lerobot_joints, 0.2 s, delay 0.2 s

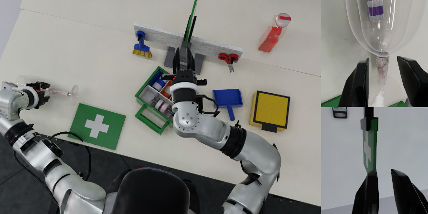R joints -87 -37 56 -16 -87 -18 69, 385 22 278, 96 24 -12, -25 97 0, 14. L joints -36 54 56 53 -112 61 78, 266 397 52, 50 -8 -86, 87 4 50, 32. Camera 74 -2 940, 25 6 -97, 24 -97 0
{"right_j1.pos": -87.2, "right_j2.pos": -37.4, "right_j3.pos": 56.0, "right_j4.pos": -15.6, "right_j5.pos": -87.4, "right_j6.pos": -18.1, "right_j7.pos": 69.0, "right_grip.pos": 18, "left_j1.pos": -35.7, "left_j2.pos": 54.2, "left_j3.pos": 56.5, "left_j4.pos": 53.4, "left_j5.pos": -111.8, "left_j6.pos": 61.4, "left_j7.pos": 78.3, "left_grip.pos": 39}

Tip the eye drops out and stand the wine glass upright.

{"right_j1.pos": -87.2, "right_j2.pos": -37.4, "right_j3.pos": 56.0, "right_j4.pos": -15.6, "right_j5.pos": -87.4, "right_j6.pos": -18.1, "right_j7.pos": 69.0, "right_grip.pos": 19, "left_j1.pos": -36.8, "left_j2.pos": 55.8, "left_j3.pos": 53.4, "left_j4.pos": 58.3, "left_j5.pos": -108.3, "left_j6.pos": 61.0, "left_j7.pos": 71.6, "left_grip.pos": 38}
